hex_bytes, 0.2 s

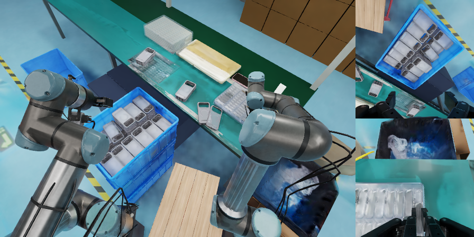R 476 966 617, 24 94 -24, -71 0 -71, 13. L -293 618 465, 4 88 48, -100 1 6, 88. Camera 1039, 2 84 55, 100 -3 0

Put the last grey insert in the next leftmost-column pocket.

7728017CD800800800DCB800800800800800800000
